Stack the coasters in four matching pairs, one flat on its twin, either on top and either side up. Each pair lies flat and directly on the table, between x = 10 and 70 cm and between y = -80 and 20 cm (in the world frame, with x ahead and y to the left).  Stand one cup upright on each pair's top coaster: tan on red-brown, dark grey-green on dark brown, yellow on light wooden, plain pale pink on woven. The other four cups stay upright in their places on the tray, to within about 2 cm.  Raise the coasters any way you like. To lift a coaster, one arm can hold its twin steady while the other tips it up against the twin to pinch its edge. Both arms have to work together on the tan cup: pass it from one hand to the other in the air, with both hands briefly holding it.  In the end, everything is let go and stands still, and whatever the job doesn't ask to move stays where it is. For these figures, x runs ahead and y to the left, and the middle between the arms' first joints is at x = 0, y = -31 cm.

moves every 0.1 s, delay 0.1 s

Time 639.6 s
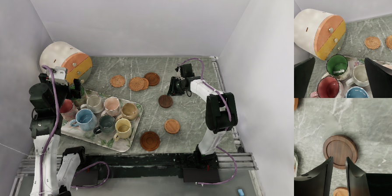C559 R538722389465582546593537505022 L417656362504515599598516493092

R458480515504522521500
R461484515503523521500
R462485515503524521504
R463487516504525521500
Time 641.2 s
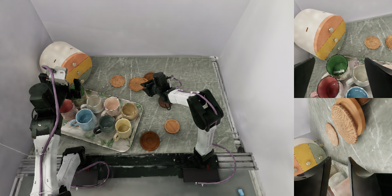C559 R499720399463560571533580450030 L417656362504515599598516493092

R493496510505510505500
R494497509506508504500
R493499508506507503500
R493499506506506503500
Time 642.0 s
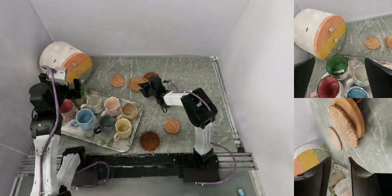C559 R497723401466557575523582448030 L417656362504515599598516493092

R498493503505503500500
R498494502505503500500
R498495502505502500500
R498496501504502500500
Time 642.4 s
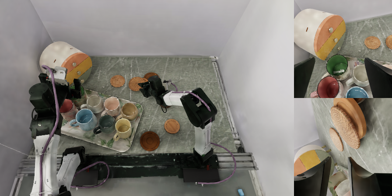C559 R496722401467555576521583449030 L417656362504515599598516493092

R500498501
hold
hold
hold
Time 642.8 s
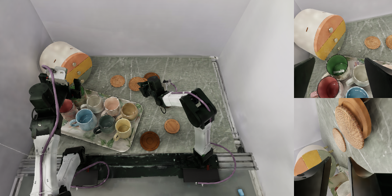C559 R496721402468553578521585451030 L417656362504515599598516493092

hold
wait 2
R501514495498499499500
R502526491497498499500
R501526492498498499500
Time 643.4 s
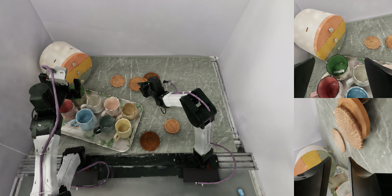C559 R497723401468554578521584451030 L417656362504515599598516493092

R499525495498498499500
R496518500
R494511503
R494511504
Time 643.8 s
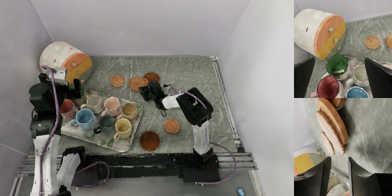C559 R498732400469556577523583448030 L417656362504515599598516493092

R493508505
R492504507
R491499511501498502500
R490499513
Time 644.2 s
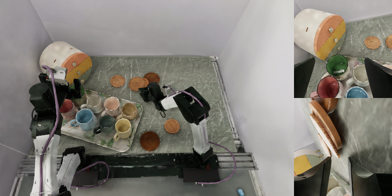C559 R497734401469556577522583449030 L417656362504515599598516493092

R491499512
R493500511
R494500511500498500500
R494500512
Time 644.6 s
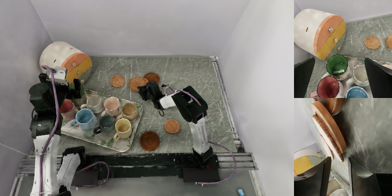C559 R495734403468554578521584450030 L417656362504515599598516493092

R494500511
R495500509
R497500506
R498500504499497499500
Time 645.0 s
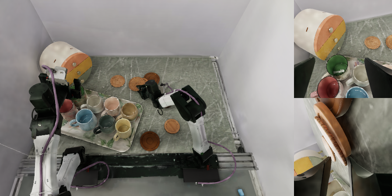C559 R493734406468554578521584451030 L417656362504515599598516493092

R498500503499497499500
R498500503499497499500
R498500503499497499500
R498500502
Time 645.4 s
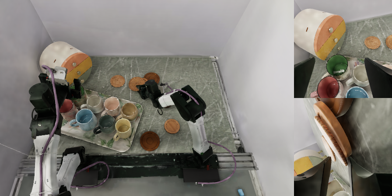C559 R493734406467554578521584450030 L417656362504515599598516493092

R500500502
R501500502
hold
hold
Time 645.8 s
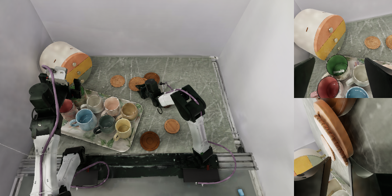C559 R493734406466555577523584450030 L417656362504515599598516493092

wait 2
R501494500
R501487501
R500480502500501500489
R500473503500501500489
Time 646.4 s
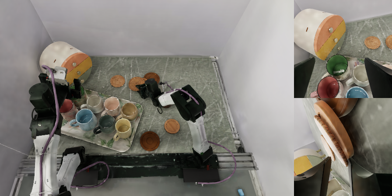C559 R493735406466556576523583449027 L417656362504515599598516493092

R499465504501501501484
R498454505503501502492
R497447506505501503483
R498446505505501503488
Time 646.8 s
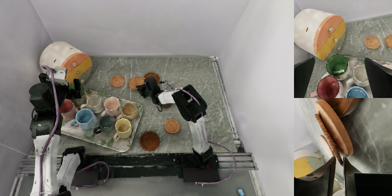C559 R492732407468558574525581447011 L417656362504515599598516493092

R499458504504501503492
R501472501502501501494
R502481500502501501495
R502483500
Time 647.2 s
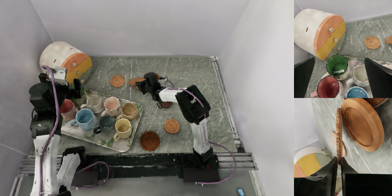C559 R492724408467557575524582449006 L417656362504515599598516493092

R502482500
R502482500
R501482500
R501485501503500502496
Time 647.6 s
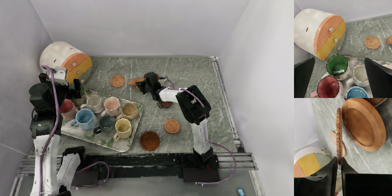C559 R492722408467556576524583449006 L417656362504515599598516493092

R501491501
R501498501
R500502500
R499503499
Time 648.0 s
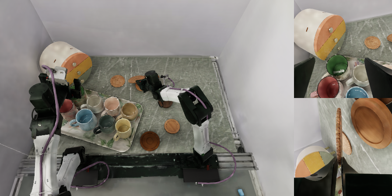C559 R492719408466555577522584450006 L417656362504515599598516493092

R499503499
R499503499
R499502499
R499502500
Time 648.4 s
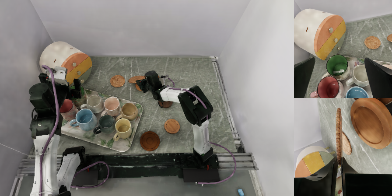C559 R492719408466554577522584451006 L417656362504515599598516493092

R499502500
R499502499
R499503499
R500503499
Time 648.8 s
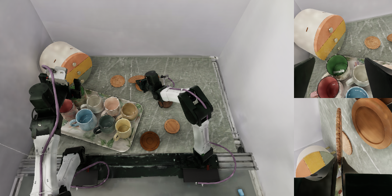C559 R492719408466554577522584451006 L417656362504515599598516493092

R489493501
R478483502499498500496
R464481505500497500496
R453481507500497500496
R449493505499496499496
R466510501496498497496
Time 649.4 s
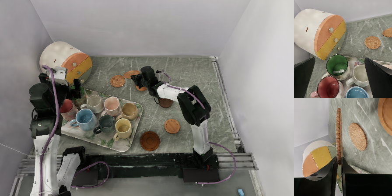C559 R480709411461549578522587457006 L417656362504515599598516493092

R471516501495499497496
R474514503496501497496
R469507506497500499496
R469505503
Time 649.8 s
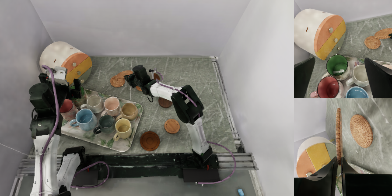C559 R473712412460551576525586456006 L417656362504515599598516493092

R475506501
R483510501497501499496
R487513501497502499496
R489515501497502499496
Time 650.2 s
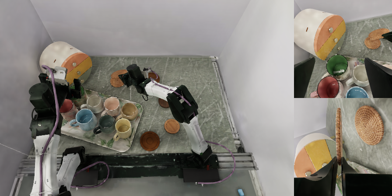C559 R465712412458551575526586457006 L417656362504515599598516493092

R488515501
R488513501
R487511501498501500496
R488510501
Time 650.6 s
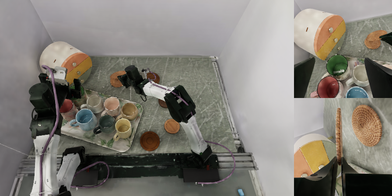C559 R463715412458552575527586456006 L417656362504515599598516493092

R490508501
R492507501
R494505500
R494504501
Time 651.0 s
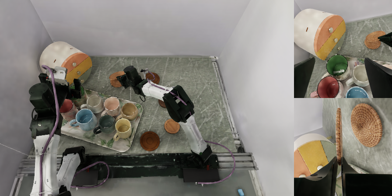C559 R462716412458552575527586456006 L417656362504515599598516493092

R494504500
R494504500
R496505499
R498505499
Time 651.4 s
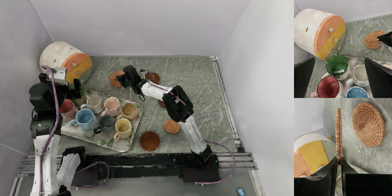C559 R461716413458552575527586456006 L417656362504515599598516493092

R500504500
R501501501
hold
R501498501
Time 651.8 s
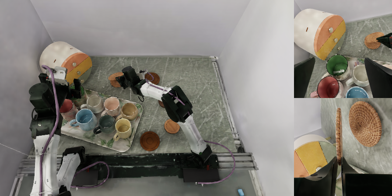C559 R461717412459553574527585454006 L417656362504515599598516493092

hold
R500498501
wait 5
R501504501
R502510501
R502514501
R502519501
R502522500
R503522499
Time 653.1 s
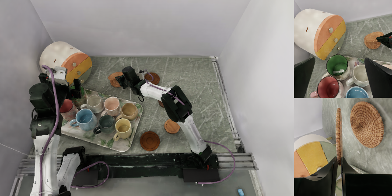C559 R460718413459552575525586455006 L417656362504515599598516493092

R504519498
R505517498
R504515497
R504516497
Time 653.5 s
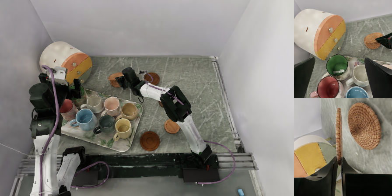C559 R460719413458551575525586455006 L417656362504515599598516493092

R504514498499500499514
R504512499499500499514
R505519497498500498519
R507526494496500497508
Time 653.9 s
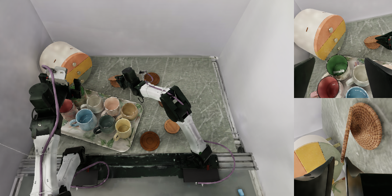C559 R460719413458551575525586456020 L417656362504515599598516493092

R507534492495500497505
R508539491494500496500
R508538492494500496500
R508533491493500496500
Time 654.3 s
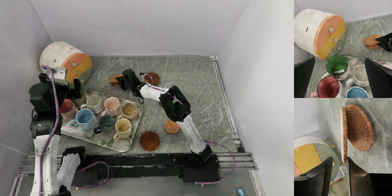C559 R461725412460554574527584453025 L417656362504515599598516493092

R508527489492500496500
R508524488490499495500
R508523488491499495500
R508519487491499495500
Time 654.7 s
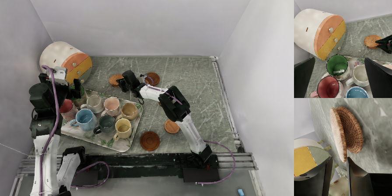C559 R462728411462558572529581449025 L417656362504515599598516493092

R507513487491499496500
R507509486490499495500
R507505486490499496500
R504500489493498497500
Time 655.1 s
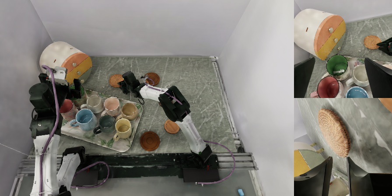C559 R464732409465565568532576444025 L417656362504515599598516493092

R502497491495498499500
R501495493497498500500
R500493495498498501500
R499492495
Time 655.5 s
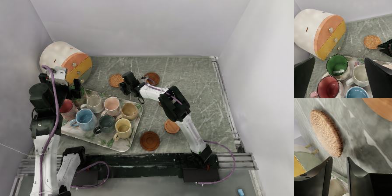C559 R465733408466567566534574442025 L417656362504515599598516493092

R499492495
R499491496
R500491497
R500490499
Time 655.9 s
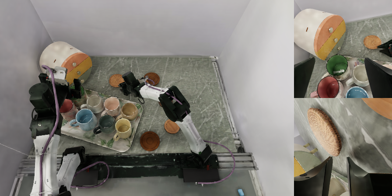C559 R465734407465568564534573441025 L417656362504515599598516493092

R500492500
R501496500
R501502500
R502505499
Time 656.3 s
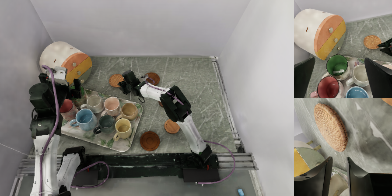C559 R464730407464567565534574442025 L417656362504515599598516493092

R502505499
R501505499
R502505499
R501505499
R502505500
R501504500
R501504500
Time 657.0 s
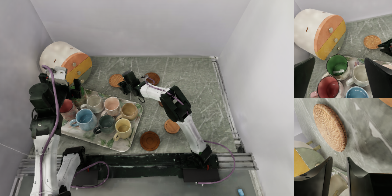C559 R464731406464567564534574442025 L417656362504515599598516493092

R500503500
R500503500
R500502500
R501502501
R502487497502501502500
R504472494504501504500
R512461496503498499500
R516444504505495495500
R521446510505492488500
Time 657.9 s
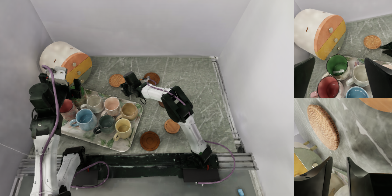C559 R467727404465569563535572441025 L417656362504515599598516493092

R529458511503489482500
R536474510501488477500
R540486505498487474500
R539490502498486472500
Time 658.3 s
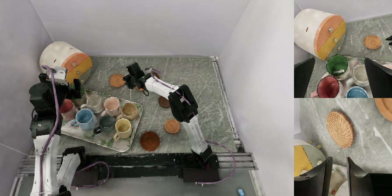C559 R476718408472573563551567445025 L417656362504515599598516493092

R538490502498485472500
R539494503498485472500
R542501504497486470500
R545509505497487469500
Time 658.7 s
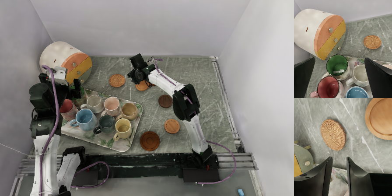C559 R484710410479577560569555453025 L417656362504515599598516493092

R546516505496488468500
R547521503495488467505
R547520504495487467505
R545522505496488469500
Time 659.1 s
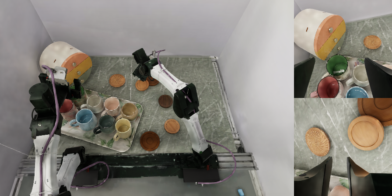C559 R495712412492582557585536461029 L417656362504515599598516493092

R541523505496489472500
R536524504497491476500
R526519504498493482500
R518518504499496487500
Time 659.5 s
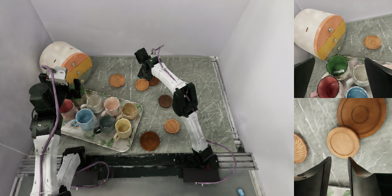C559 R504716413503583555593518468029 L417656362504515599598516493092

R514521503499497491500
R512524502498498492500
R510524503498499493500
R508518506500499495500
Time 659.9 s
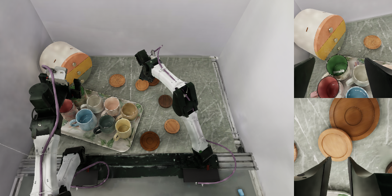C559 R505719412506584554595513470029 L417656362504515599598516493092

R507519507501500495500
R508522506500500495500
R509520505500500495500
R508516506500500495500
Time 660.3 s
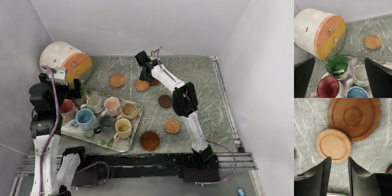C559 R505721412506584554595513470029 L417656362504515599598516493092

R508514505500500495500
R507512505500500496500
R507512505500500496500
R507512505500500495500
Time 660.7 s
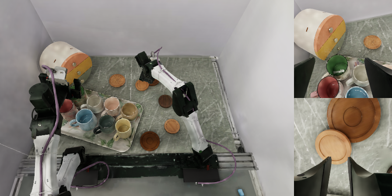C559 R506722412506584554595513471029 L417656362504515599598516493092

R507512504500500496500
R506510502499500496500
R503504501
hold
